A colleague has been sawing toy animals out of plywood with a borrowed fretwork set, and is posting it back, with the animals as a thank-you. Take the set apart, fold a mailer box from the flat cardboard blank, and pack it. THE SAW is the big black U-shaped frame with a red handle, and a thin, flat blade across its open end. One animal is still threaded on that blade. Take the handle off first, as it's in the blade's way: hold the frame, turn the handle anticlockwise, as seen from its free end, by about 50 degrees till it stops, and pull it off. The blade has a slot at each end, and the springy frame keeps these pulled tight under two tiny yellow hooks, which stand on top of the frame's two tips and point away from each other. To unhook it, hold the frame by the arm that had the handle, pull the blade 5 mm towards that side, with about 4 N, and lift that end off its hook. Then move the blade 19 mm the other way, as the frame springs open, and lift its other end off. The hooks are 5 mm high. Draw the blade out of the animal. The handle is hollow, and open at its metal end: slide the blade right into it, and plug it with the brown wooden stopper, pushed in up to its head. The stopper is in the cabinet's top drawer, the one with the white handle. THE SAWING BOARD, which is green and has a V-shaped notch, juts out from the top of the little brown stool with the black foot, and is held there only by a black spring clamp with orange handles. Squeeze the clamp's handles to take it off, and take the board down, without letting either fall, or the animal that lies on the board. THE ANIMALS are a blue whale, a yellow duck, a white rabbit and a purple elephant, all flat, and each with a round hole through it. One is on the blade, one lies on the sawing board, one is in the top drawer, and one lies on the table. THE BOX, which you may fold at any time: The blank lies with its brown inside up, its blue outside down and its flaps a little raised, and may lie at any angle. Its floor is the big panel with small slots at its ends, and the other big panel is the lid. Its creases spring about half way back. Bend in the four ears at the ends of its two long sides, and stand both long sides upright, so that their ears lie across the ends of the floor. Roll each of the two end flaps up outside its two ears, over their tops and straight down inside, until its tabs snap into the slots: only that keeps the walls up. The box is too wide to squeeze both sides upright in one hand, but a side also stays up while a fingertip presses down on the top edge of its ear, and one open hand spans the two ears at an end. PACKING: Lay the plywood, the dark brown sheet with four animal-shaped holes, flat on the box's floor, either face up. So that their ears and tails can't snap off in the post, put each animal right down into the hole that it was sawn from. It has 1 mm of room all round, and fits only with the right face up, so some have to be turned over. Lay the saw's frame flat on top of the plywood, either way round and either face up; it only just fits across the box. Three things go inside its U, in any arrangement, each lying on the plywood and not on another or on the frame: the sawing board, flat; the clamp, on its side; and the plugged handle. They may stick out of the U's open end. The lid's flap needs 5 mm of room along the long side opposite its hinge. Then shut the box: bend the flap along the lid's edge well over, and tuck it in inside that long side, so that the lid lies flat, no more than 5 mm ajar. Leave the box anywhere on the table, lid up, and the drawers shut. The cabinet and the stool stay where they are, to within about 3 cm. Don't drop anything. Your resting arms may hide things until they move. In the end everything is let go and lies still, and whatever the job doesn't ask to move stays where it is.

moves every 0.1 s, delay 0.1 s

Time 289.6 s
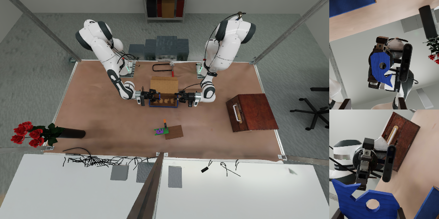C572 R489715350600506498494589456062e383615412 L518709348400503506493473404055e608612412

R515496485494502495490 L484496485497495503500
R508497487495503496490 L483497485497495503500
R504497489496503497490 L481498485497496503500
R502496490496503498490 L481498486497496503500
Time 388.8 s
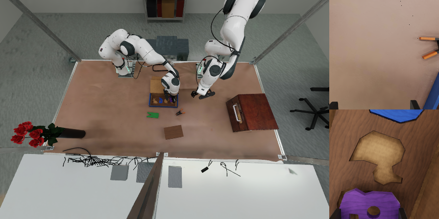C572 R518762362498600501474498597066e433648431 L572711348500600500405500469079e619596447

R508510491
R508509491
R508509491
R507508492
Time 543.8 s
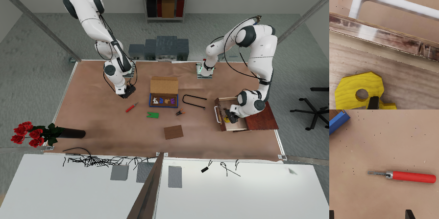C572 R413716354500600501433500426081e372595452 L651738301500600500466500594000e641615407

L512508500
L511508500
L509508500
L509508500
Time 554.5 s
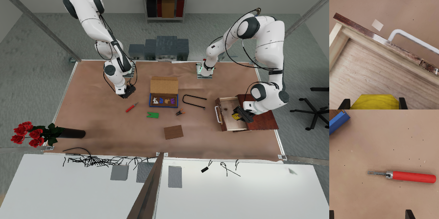C572 R413716354500600501433500426081e372595452 L651711297488599491447502585056e642609415

L494497495499499505490
L494498495499499505490
L494498495499499505490
L496499495500499504490
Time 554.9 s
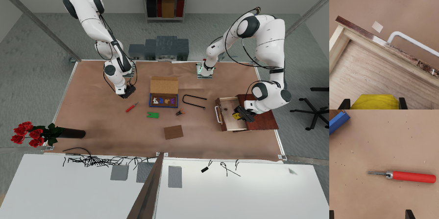C572 R413716354500600501433500426081e372595452 L650710297487599490446501584056e641608416

L498499496
L500499496
L500499496
L500499497
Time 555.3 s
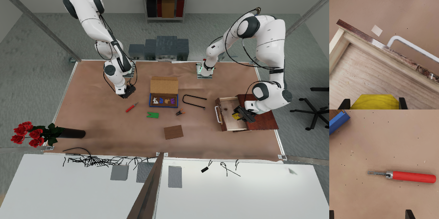C572 R413716354500600501433500426081e372595452 L650710296484598490445499583056e642608416

hold
hold
hold
hold
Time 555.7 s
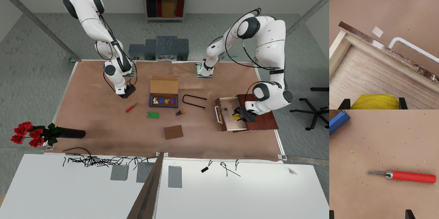C572 R413716354500600501433500426081e372595452 L650710295484598490445499584056e642609415

hold
L487497507500502500490
L474493513500504500490
L463490519500505499490
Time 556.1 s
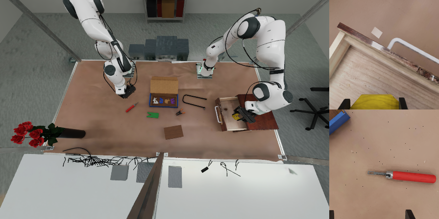C572 R413716354500600501433500426081e372595452 L648710295483598490446499584056e642609415

L457491526500506498490
L455493532500506498490
L455495535499505497490
L457498535499505497490
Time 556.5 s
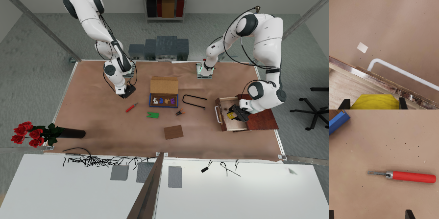C572 R413716354500600501433500426081e372595452 L635708298481598492452498588056e639607418

L458500534498505497490
L460501533498505497490
L460504532498505497490
L461506531498505497490
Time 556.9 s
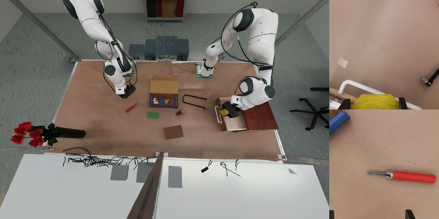C572 R413716354500600501433500426081e372595452 L621708306480598494458497591056e634603423

L461507531498504497490
L462510530498504497490
L462512530497504497490
L463513529497503497490
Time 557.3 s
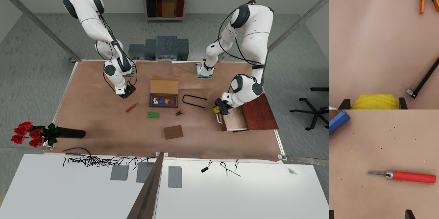C572 R413716354500600501433500426081e372595452 L606711313480598496466497594056e629601426

L463514529497503497490
L464514529498503497490
L464514529498502497490
L464514528498501498490
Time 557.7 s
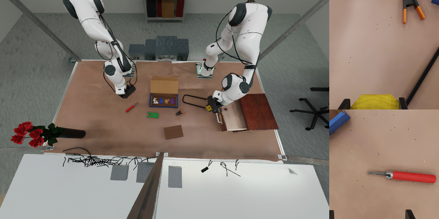C572 R413716354500600501433500426081e372595452 L595715318480598497472497596056e626601428

L463514527497501498490
L464514527497501497490
L464514528497501497490
L464514527497502497490
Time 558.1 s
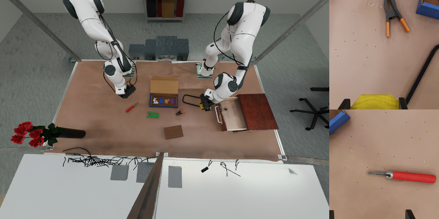C572 R413716354500600501433500426081e372595452 L582720325479598498477497597056e624601428

L465514527497502497490
L465515526497502497490
L465516525497502497490
L465517523497502497490
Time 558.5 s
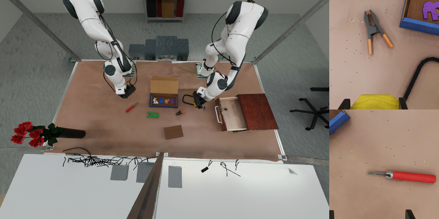C572 R413716354500600501433500426081e372595452 L569723332479598499483497598056e621601429

L464519522497503497490
L464521521497503497490
L464522520497503497490
L463523520498503497490
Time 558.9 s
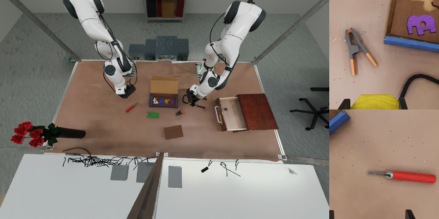C572 R413716354500600501433500426081e372595452 L556727338478598500488497599056e619601428

L463522520498503497490
L462522519497504497490
L461521518497504497490
L459520517497504498490
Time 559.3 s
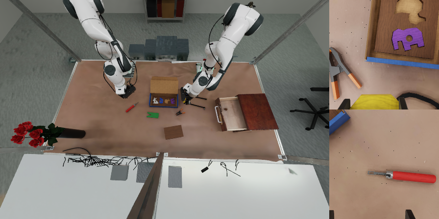C572 R413716354500600501433500426081e372595452 L543733346480598501494497600056e616603423

L458519517497504499490
L457519516497504499490
L457519515498504499490
L458519515498504499490
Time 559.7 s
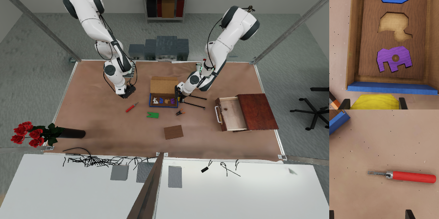C572 R413716354500600501433500426081e372595452 L531738353480598502500498600056e613606419

L470515508497502499490
L474516506497501499490
L479516504497501498490
L480515503497501498490
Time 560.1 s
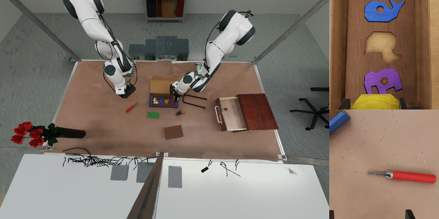C572 R413716354500600501433500426081e372595452 L522741356480598504504497600056e610609415

L481514503497501499490
L484512502497500499490
L489513500496499499490
L493513499496499499490
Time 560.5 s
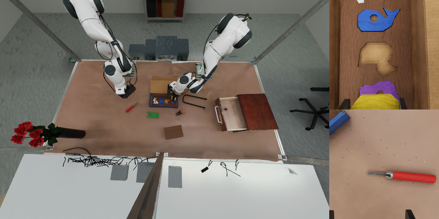C572 R413716354500600501433500426081e372595452 L517744358480598505506496600056e608612412

L494513498496499498490
L495513498496499498490
L494513498496499499490
L494512498496499499490
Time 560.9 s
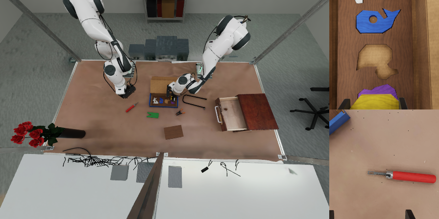C572 R413716354500600501433500426081e372595452 L516747359481598505506497600056e606613410

L496510498497499499490
L497507498497498499490
L498505498496498499490
L498504498496499499490
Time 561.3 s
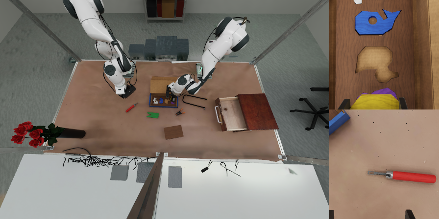C572 R413716354500600501433500426081e372595452 L515749359480598505506496600056e606614409

L499504498496499499490
L499504499496499499490
L499503500497499499490
L500503501
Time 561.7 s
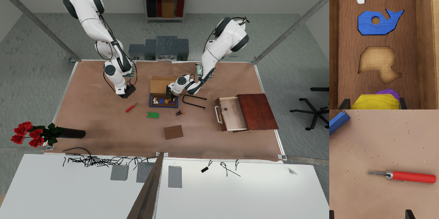C572 R413716354500600501433500426081e372595452 L514749358481598502506499600056e605615409

L501501501
L502501501
L503500500
L503500501
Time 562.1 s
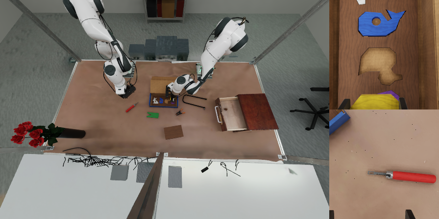C572 R413716354500600501433500426081e372595452 L514749358481598501506500600056e604615409

L502500501
L502500502
L501499501
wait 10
L487504502
L473510504500501500490
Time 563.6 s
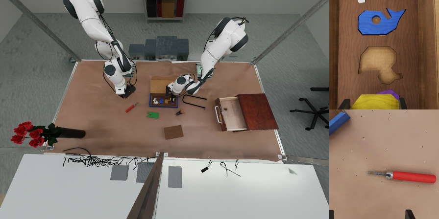C572 R413716354500600501433500426081e372595452 L514750358481598501506500600056e604615409

L473511504
L465516503
L464520500501501500490
L468522497
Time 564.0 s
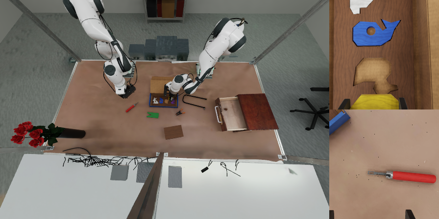C572 R413716354500600501433500426081e372595452 L508751361481598500507501600056e601617408

L472525496
L477526495
L483522494
L486521494
